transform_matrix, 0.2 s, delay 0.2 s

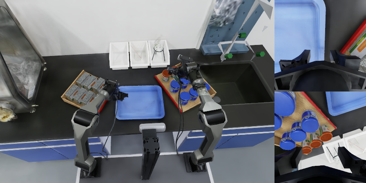R 466 -238 234, 53 3 -85, 26 95 20, 80. L 396 153 88, 21 -2 -98, 3 100 -1, 46. Camera -174 33 1032, 55 -2 -83, -5 -100 -1
right matrix: -0.810 0.259 0.526 0.466 0.325 0.945 0.034 -0.238 -0.488 0.198 -0.850 0.234; gripper: 0.080
left matrix: -0.977 0.032 0.212 0.396 0.029 0.999 -0.018 0.153 -0.213 -0.011 -0.977 0.088; gripper: 0.046

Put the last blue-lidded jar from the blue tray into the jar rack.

right matrix: -0.760 -0.103 0.642 0.442 0.106 0.954 0.279 -0.217 -0.641 0.281 -0.714 0.288; gripper: 0.081
left matrix: -0.977 0.034 0.212 0.396 0.031 0.999 -0.018 0.152 -0.212 -0.011 -0.977 0.088; gripper: 0.045
